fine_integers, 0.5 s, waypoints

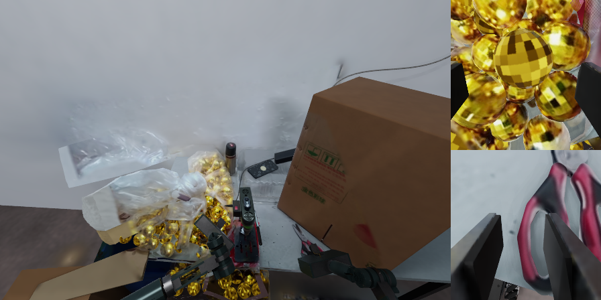R 436 -339 48, 53 12 -84, 21 -98 0, 26. L 516 45 125, 57 7 -82, -53 -73 -43, 68. Base. Camera 105 -1 891, 77 -1 -64, -1 -100 0
43627,-33936,4824,-29379,-3090,-8714,2554,51640,4452,12549,-25713,9772,-7707,6830,0,0,0

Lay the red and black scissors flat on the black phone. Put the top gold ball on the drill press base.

43536,-33897,4309,-29447,-3139,-8699,2129,52381,4522,11174,-25684,9807,-7743,6670,-2,0,-1
